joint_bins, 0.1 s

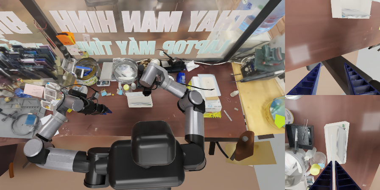R joints -85 -31 49 -78 -75 101 63, 421 -29 220, 2 0 -100, -100 1 -2, 8. L joints -27 90 -25 -113 116 69 65, 291 231 203, -1 -52 -85, 0 -85 52, 51. Camera 58 11 1262, 31 -2 -95, -6 -100 0

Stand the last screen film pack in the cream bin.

128 128 128 128 128 128 127 0 128 128 128 128 128 128 128 124
